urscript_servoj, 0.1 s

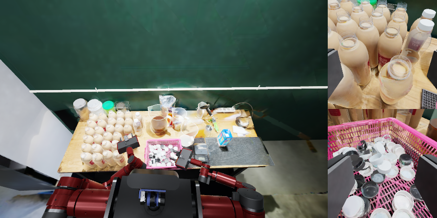R joints 126 -63 8 92 20 -10 -161, 389 -99 146, 41 82 -40, 91 -42 6, 54. L joints -90 -108 154 -105 72 100 -63, 459 272 273, 80 38 -47, 44 -90 3, 78. Camera -64 -32 1269, 64 2 -77, 5 -100 1
servoj([2.2033, -1.0964, 0.1477, 1.6041, 0.3566, -0.1743, -2.8143]) # right
rq_move(77) # right
servoj([-1.5673, -1.8809, 2.6824, -1.8247, 1.2593, 1.7486, -1.0989]) # left
rq_move(1) # left

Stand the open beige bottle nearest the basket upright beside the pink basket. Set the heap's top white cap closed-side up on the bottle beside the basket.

servoj([2.4867, -1.1991, -0.2101, 1.3530, 0.3627, 0.1436, -2.7147]) # right
servoj([-1.5087, -1.8122, 2.6626, -1.6923, 1.4182, 1.5513, -1.2563]) # left
rq_move(2) # left
